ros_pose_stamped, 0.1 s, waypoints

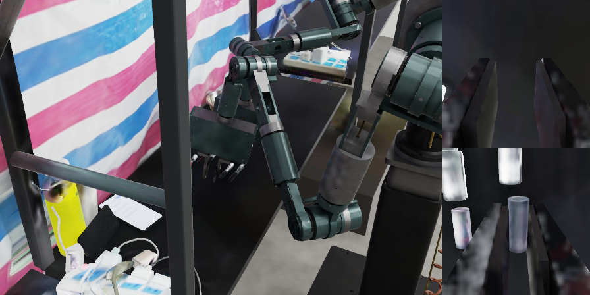R 468 49 32, 11 7 -99, 99 0 11, 8. L 429 261 107, 20 5 -98, -94 -26 -21, 17. Camera -53 1131 816, 39 -75 -54, -88 -47 1
right_pose: {position: {x: 0.4678, y: 0.0487, z: 0.0319}, orientation: {x: 0.704, y: 0.708, z: 0.062, w: 0.013}}
right_gripper: {position: 0.0076}
left_pose: {position: {x: 0.4294, y: 0.2612, z: 0.1069}, orientation: {x: -0.790, y: 0.604, z: -0.065, w: 0.081}}
left_gripper: {position: 0.0168}

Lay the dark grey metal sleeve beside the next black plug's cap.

right_pose: {position: {x: 0.4646, y: 0.0483, z: 0.0289}, orientation: {x: 0.705, y: 0.707, z: 0.062, w: 0.013}}
right_gripper: {position: 0.0025}
left_pose: {position: {x: 0.4294, y: 0.2612, z: 0.1069}, orientation: {x: -0.790, y: 0.604, z: -0.066, w: 0.079}}
left_gripper: {position: 0.0169}
